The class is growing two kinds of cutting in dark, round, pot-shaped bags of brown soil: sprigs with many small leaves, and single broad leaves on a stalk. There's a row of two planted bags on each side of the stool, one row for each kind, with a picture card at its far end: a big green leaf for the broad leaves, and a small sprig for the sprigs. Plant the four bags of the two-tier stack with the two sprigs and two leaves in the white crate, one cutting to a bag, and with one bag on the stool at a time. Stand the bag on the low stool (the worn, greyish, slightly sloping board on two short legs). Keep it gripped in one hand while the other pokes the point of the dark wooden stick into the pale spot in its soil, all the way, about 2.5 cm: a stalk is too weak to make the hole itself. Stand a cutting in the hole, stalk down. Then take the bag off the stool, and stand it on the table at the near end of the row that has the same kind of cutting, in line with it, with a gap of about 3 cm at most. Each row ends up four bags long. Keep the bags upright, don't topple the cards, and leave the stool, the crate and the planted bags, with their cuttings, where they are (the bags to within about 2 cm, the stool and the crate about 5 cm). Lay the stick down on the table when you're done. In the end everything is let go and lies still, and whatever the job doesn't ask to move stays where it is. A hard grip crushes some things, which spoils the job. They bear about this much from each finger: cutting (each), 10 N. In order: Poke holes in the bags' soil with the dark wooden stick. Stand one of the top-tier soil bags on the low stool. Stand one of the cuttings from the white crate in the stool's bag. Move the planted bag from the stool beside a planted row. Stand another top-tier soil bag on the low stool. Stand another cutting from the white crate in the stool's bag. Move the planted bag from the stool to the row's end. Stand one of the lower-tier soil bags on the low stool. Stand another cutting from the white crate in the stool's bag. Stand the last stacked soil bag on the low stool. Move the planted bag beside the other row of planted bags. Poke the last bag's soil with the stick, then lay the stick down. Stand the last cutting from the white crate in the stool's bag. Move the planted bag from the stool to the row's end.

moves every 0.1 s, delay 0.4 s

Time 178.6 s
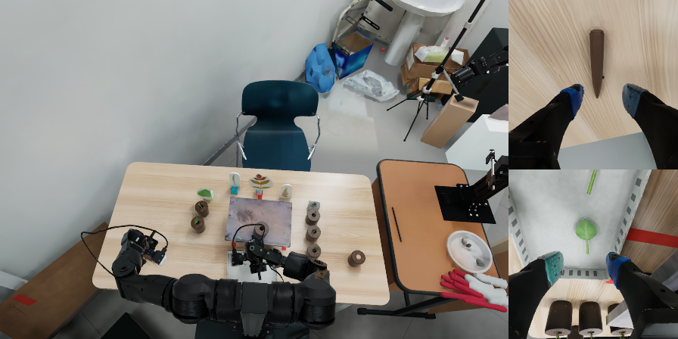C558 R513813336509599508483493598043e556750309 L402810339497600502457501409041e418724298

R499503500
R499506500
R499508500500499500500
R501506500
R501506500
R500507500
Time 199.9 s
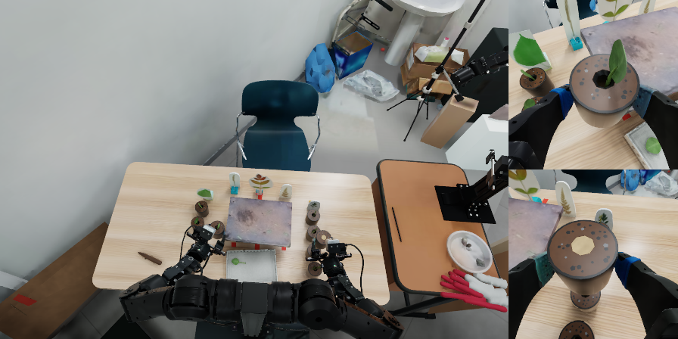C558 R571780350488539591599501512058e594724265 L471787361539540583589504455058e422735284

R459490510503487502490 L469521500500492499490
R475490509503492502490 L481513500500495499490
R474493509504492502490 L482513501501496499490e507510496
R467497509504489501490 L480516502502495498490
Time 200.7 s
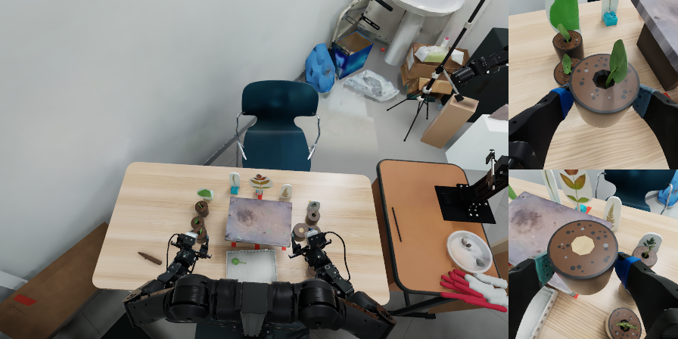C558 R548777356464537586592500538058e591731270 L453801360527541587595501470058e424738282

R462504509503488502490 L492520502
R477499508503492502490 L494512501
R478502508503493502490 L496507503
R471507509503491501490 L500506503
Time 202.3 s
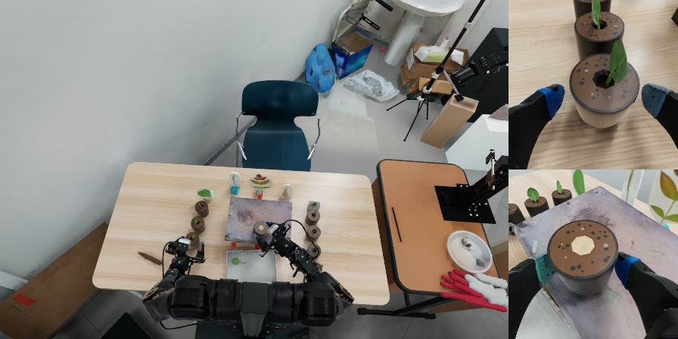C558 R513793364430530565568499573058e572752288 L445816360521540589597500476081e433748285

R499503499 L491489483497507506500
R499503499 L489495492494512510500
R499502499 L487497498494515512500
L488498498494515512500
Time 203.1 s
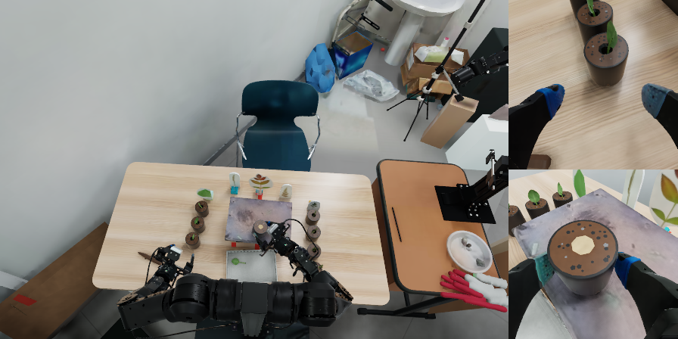C558 R512793365430529565568499574058e572752289 L437809347529551581590513459081e421734279

L485500497493514513461
L484499498493514513461
L485498498494514512474
L485499497494514513492
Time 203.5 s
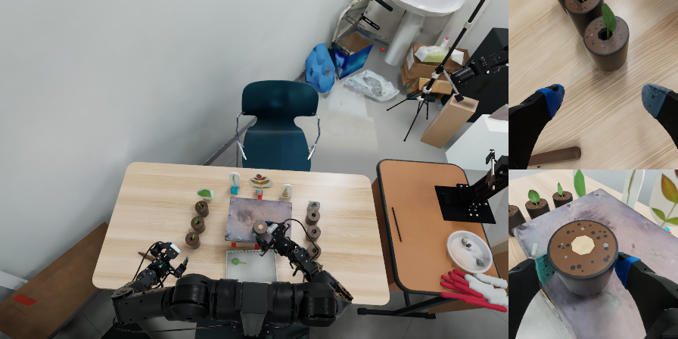C558 R512793365430529565568499574058e572752289 L432809345535563569576523440081e418728282

L485499497494514513500
L485499498494514513500
L484499498494513513500
L484498497493513513500
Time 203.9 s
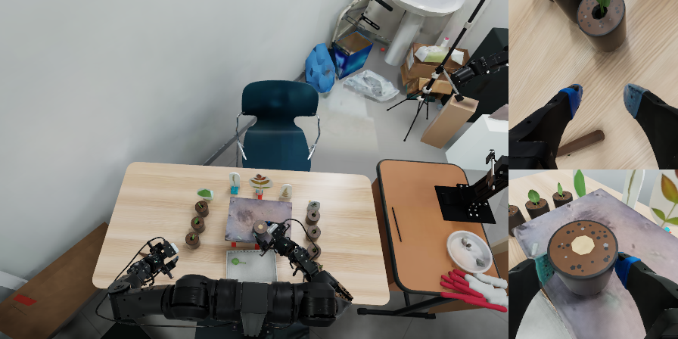C558 R512793365430529565568499574058e572752289 L427809344535575556557529424043e417725285

L485498497493514512500
L484498498494514512500
L484499498494514512500
L485499498494514512500
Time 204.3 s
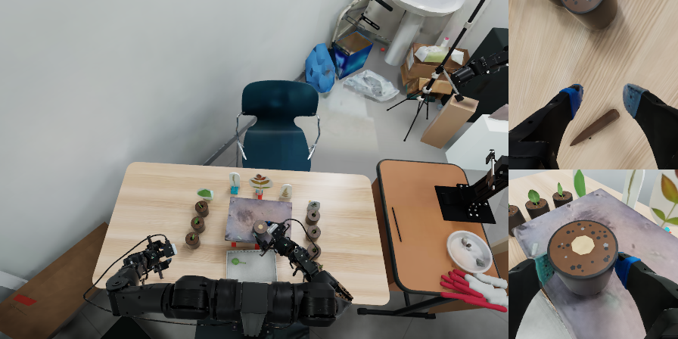C558 R512793365430529565568499574058e572752289 L422809343530586542535531412042e416723287

L486498498494513512500
L487498498494513512500
L487499497494514512500
L488499498494514512500
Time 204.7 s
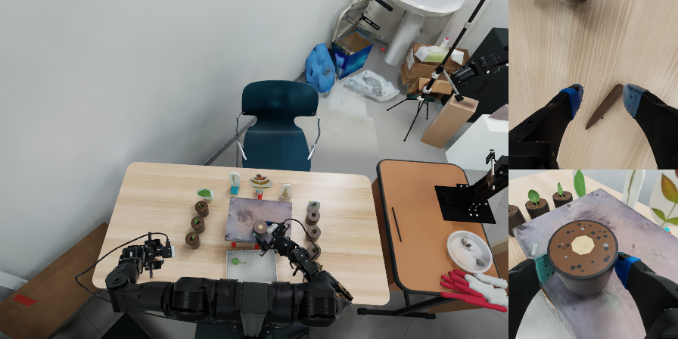C558 R512793365430529565568499574058e572752289 L415809341521594529511527404042e416722289

L489499498493514511500
L491499499494512509500
L494499500497508506500
L494500499497507506500
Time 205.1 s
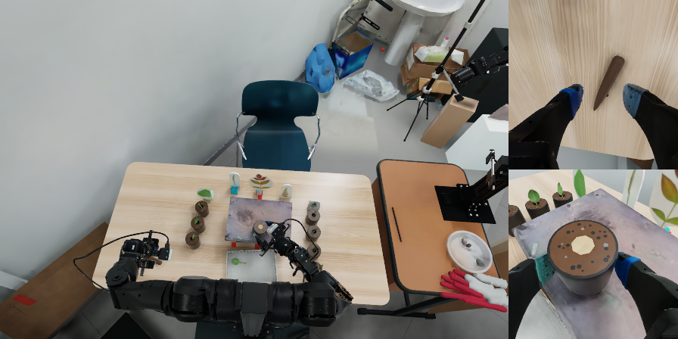C558 R512793365430529565568499574058e572752289 L409809340507598518488519402042e416721291

L493500498496508507500
L494500499496508506500
L497500499497506504500
L498500499498505504500
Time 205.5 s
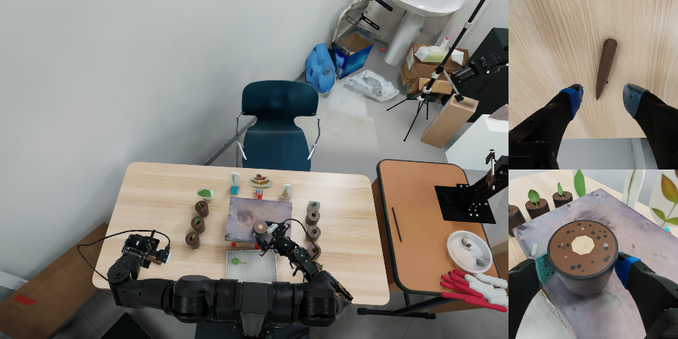C558 R512793365430529565568499574058e572752289 L405808339497599511472510405042e416722293

L496500499498505504500
L498500499498503502500
hold
hold
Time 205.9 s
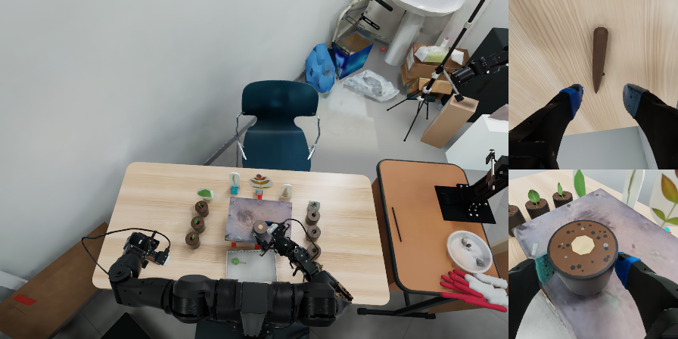C558 R512793365430529565568499574058e572752289 L403809339490599507462503407042e417722294

hold
hold
L501509501499500498500
L502518501499501496500
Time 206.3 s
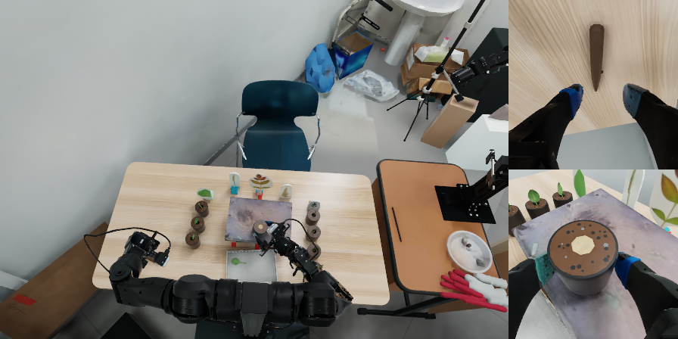C558 R512793365430529565568499574058e572752289 L402808339487599506459500409042e417723295

L503529502498501495500
L501534502497500494500
L501524502498499496500
L496516500
L495515500
L499511500500500500460
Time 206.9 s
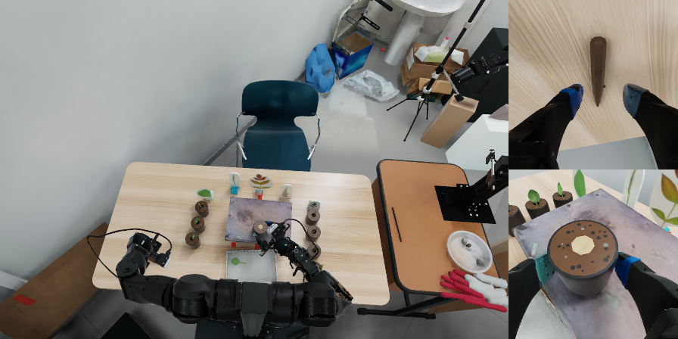C558 R512793365430529565568499574058e572752289 L404817339494600503458500409042e420728299

L500503500500500500460
L498500499500500500472
L499500499500500500484
L499500499500500500484
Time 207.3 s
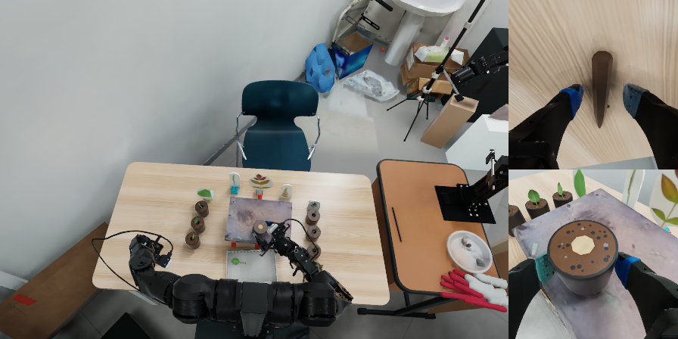C558 R512793365430529565568499574058e572752289 L404824340496600502459500409036e426735304

L500500499500500500484
L500490499
L500479500
L515469497502498494490
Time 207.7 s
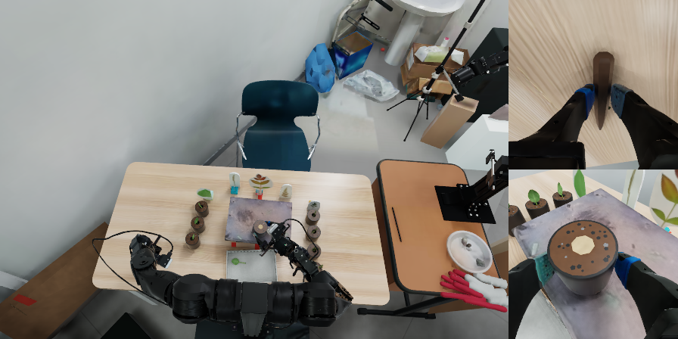C558 R512793365430529565568499574058e572752289 L403825340496600502459500409017e427735305

L534466495503496488490
L542473493502496486490
L540480494502496487490
L537484493502496487490
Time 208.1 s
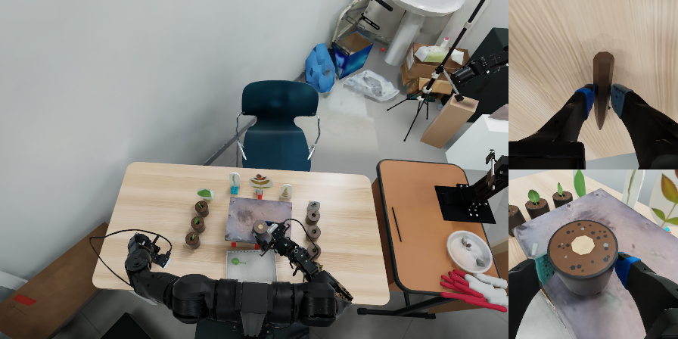C558 R512793365430529565568499574058e572752289 L403819339496600502460500409017e423731301

L523489495501498492490
L523488496501497492490
L529485497502495490490
L534482496502495488490
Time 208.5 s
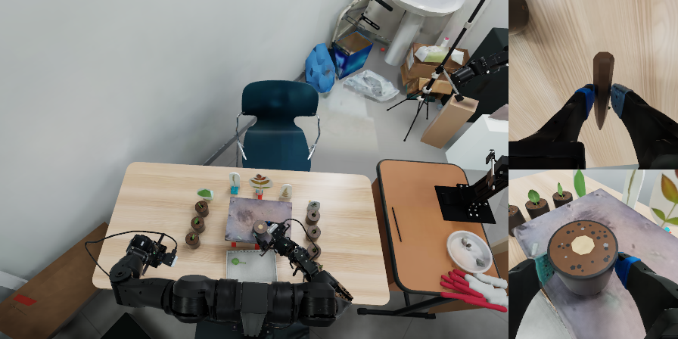C558 R512793365430529565568499574058e572752289 L418810336514599504467509406017e416722293

L522489497502498492490
L522488499502498492490
L528485500502495490490
L535482501503495488490
